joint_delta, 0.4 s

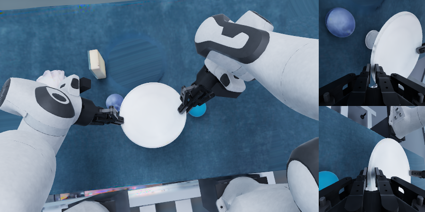R joints -2 1 5 -149 42 113 100, 302 -96 137, -44 59 -67, 1 76 65, 13. L joints 28 -14 -33 -162 -60 122 1, 297 113 133, -15 -63 -76, 1 -77 64, 8. Camera 125 10 994, 22 -3 -97, -15 -99 0

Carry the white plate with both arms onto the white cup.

R500521500499507534482487 L496551491513482542524492
